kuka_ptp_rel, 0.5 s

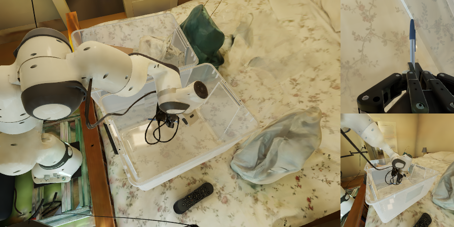R joints -6 26 9 -118 10 124 15, 494 66 -1, -35 19 -92, 33 94 7, 8. Camera 401 -362 908, 12 45 -89, 97 -26 0

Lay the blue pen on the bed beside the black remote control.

PTP_REL {A1 0.10, A2 0.19, A3 -0.05, A4 0.01, A5 0.03, A6 0.17, A7 0.00}
GRIP(0.0)
